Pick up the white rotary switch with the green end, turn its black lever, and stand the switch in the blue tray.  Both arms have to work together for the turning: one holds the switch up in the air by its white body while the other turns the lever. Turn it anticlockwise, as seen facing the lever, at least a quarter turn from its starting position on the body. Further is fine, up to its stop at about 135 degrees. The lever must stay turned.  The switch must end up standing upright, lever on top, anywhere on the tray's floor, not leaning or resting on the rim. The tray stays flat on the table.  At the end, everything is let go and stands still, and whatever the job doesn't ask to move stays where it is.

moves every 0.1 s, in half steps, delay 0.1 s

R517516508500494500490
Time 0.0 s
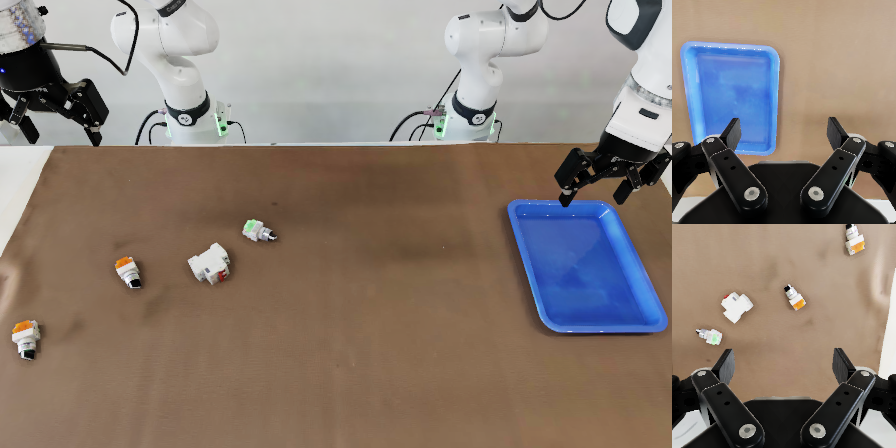C554 R404621376497600499400497503088e402577492 L605641364498600493400498492088e604579490

R534532519500486500490
R553550528500480500490
R563562538499474499500
R565564548499470499500
R545546545496476499500
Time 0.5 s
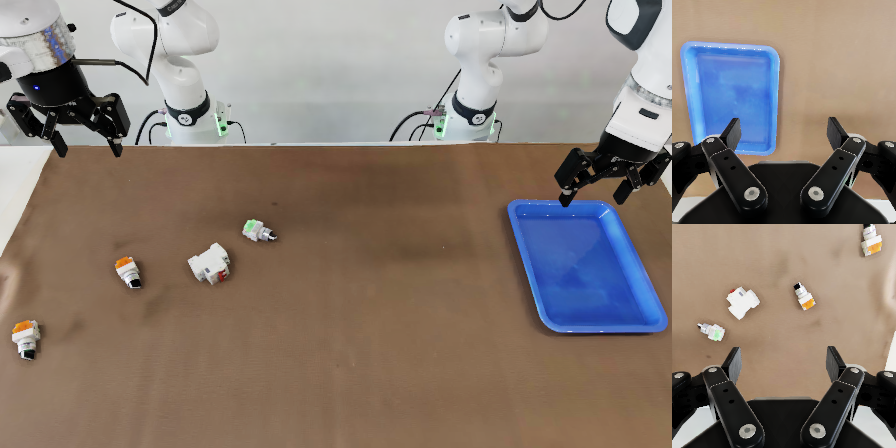C554 R412630378497600501400497494077e403577494 L605641364498600493400498492088e604579490

R544544547496476499500
R547548547494474497500
R555556549496470496500
R545546543496476496500
R547548544497474497500
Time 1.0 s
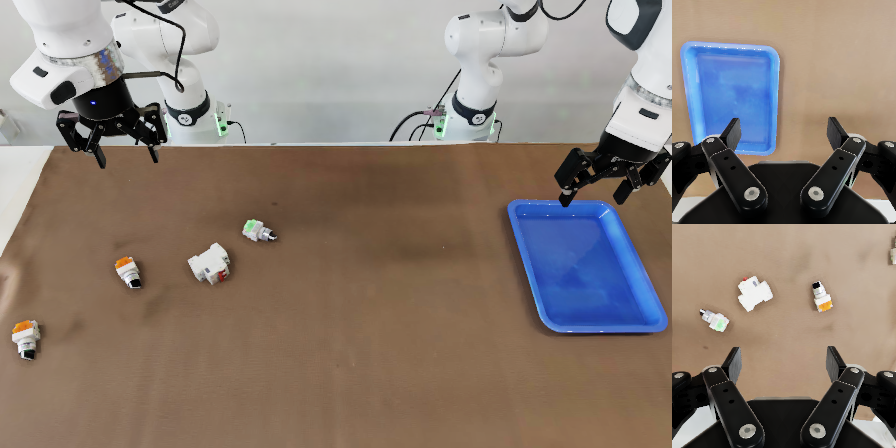C554 R422640384497600501402497478077e403575500 L605641364498600493400498492088e604579490

R549552544496472496500
R557560548496468496500
R544546541497476494500
R545548543497474494500
R546552541497470494500
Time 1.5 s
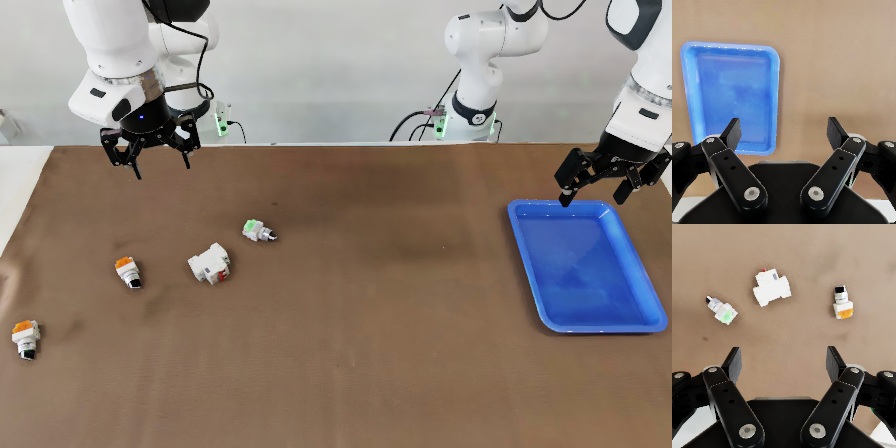C554 R431651388497600501407497463078e404575504 L605641364498600493400498492088e604579490

R552560544497466494500
R541546538496474496500
R541550538496472496500
R542552540497468494500
R546558541497466494500
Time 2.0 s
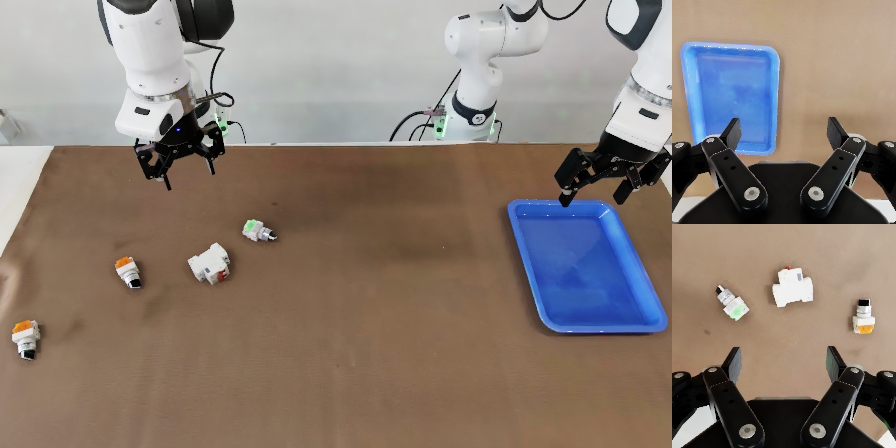C554 R438660392497600501414498449078e404575505 L605641364498600493400498492088e604579490

R548568542497462494500
R549572541497460494500
R544566538497462494500
R541568536498460496500
R541572533498458496500
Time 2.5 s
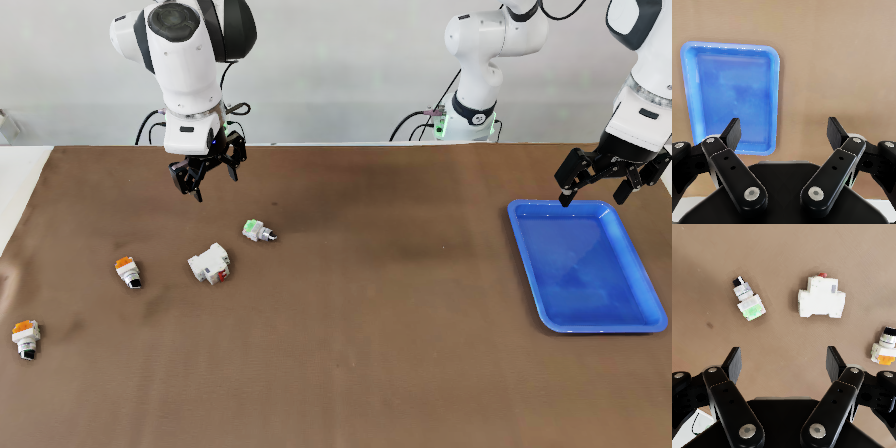C554 R447674398498600500428498430078e405575505 L605641364498600493400498492088e604579490

R535562524500464494500
R535572522500462494500
R534578516501458496500
R530568512501464496500
R527568509501466496500
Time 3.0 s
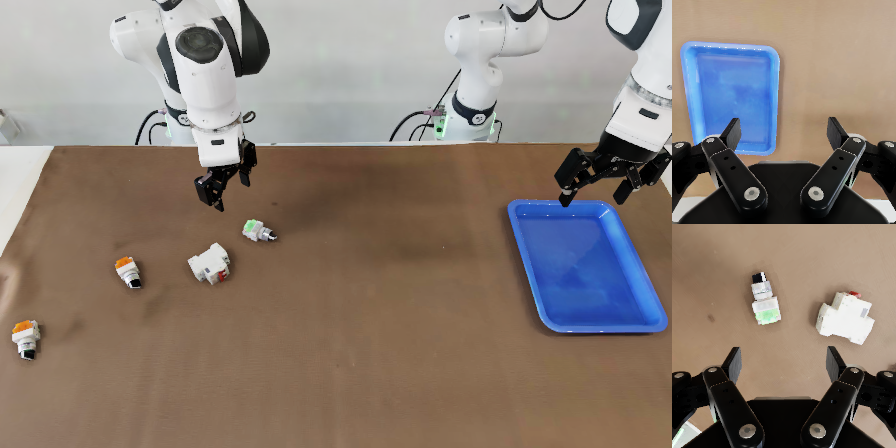C554 R452687402498600500448499414078e406575503 L605641364498600493400498492088e604579490

R523562505501468496500
R520558505501470496500
R517550505501476496500
R514542502500484497500
R511536503498490496500
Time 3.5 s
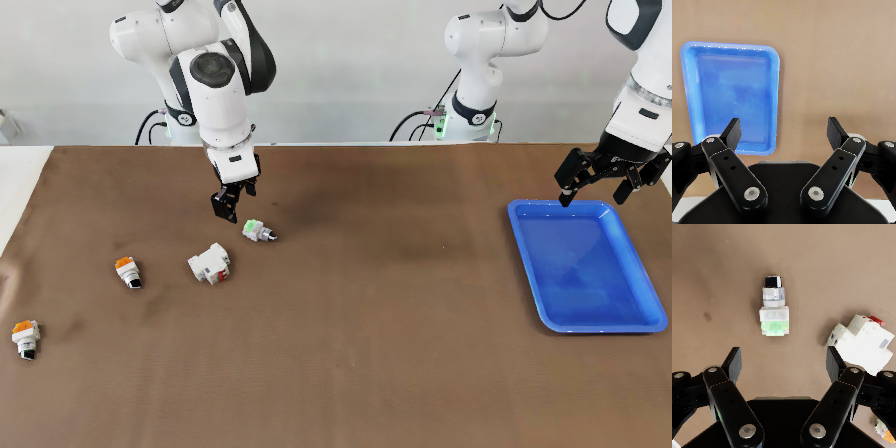C554 R454695403499600501460500408078e408576499 L605641364498600493400498492088e604579490

R510530501498492496500
R509528503500494497500
R509526503
R510526501
R510526501
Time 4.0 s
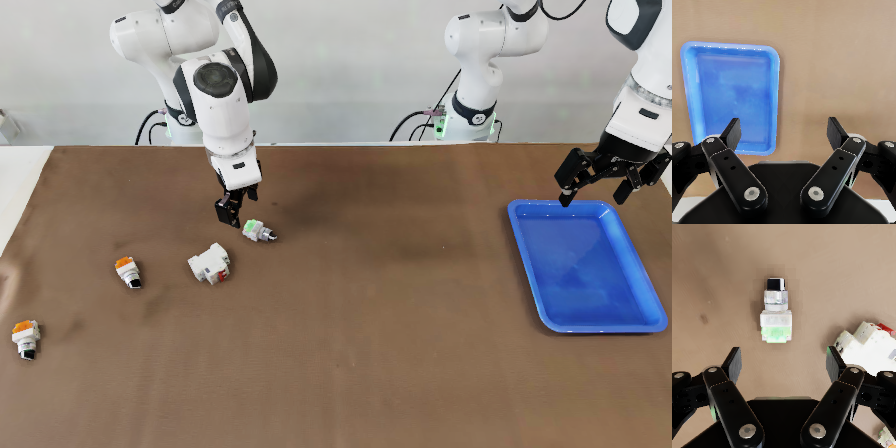C554 R454699403499600501461501408078e409576497 L605641364498600493400498492088e604579490

R508522500
R508516500
R507512498
R506508500
R506508500
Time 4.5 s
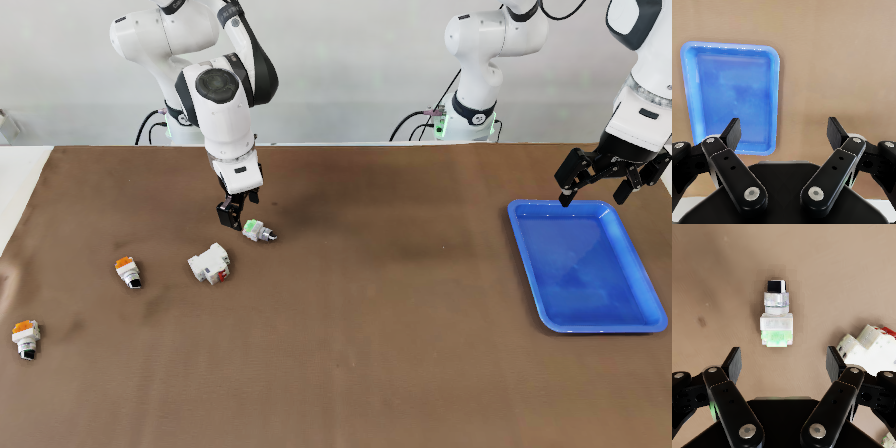C554 R455701403499600501462501408078e409577496 L605641364498600493400498492088e604579490

R506506500
R506506500
R506506500
R506506500
R506506500
R506506500
R503506500
R501504499
R500504500
hold
